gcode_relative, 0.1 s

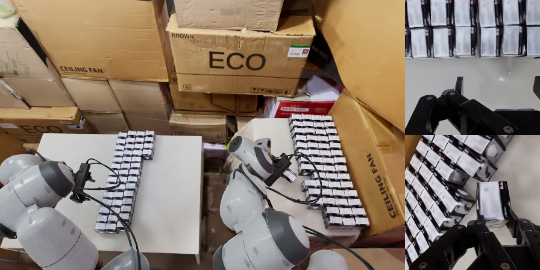R 465 -298 294, -2 -71 -70, -58 58 -57, 32. L 403 603 118, -1 -34 -94, -100 3 0, 87. Camera 27 41 1381, 49 2 -87, 4 -100 0

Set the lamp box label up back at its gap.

T1 G91 G1 X0.1 Y-3.3 Z-3.6 A1.3 B6.6 C7.3 S30.7
T2 G91 G1 X0.0 Y0.0 Z0.0 A0.0 B0.0 C0.0 S87.6
